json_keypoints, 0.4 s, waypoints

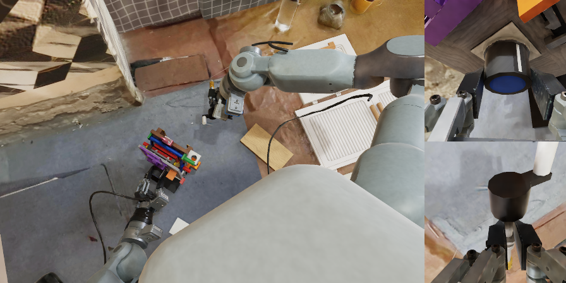R 461 -204 194, 24 22 -95, 60 74 32, 10. L 370 64 160, 70 -60 -38, -66 -34 -67, 43. Camera 98 18 1202, 25 -15 -96, -52 -85 0
{"right": {"points": [432.8, -229.7, 307.6, 452.4, -214.8, 189.2, 470.3, -192.8, 198.8]}, "left": {"points": [285.6, 136.6, 205.9, 349.0, 53.6, 139.0, 390.3, 75.1, 180.8]}}

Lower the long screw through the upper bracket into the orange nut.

{"right": {"points": [408.6, -206.4, 389.0, 407.8, -152.9, 281.1, 424.2, -143.4, 287.6]}, "left": {"points": [285.5, 136.5, 205.8, 353.3, 55.7, 143.3, 386.0, 72.8, 176.3]}}
